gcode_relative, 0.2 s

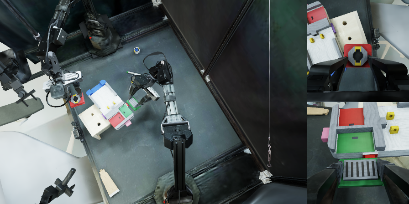R -1 -12 166, -85 -25 -46, -26 96 -4, 43. L -221 101 228, -4 -44 -90, -99 12 -2, 40. Camera -40 -298 1037, 13 27 -95, 90 -44 0

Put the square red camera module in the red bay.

T1 G91 G1 X0.1 Y0.0 Z-1.5 A0.0 B0.0 C0.0 S0.0
T2 G91 G1 X5.2 Y-28.1 Z-1.0 A0.1 B0.2 C4.1 S0.0
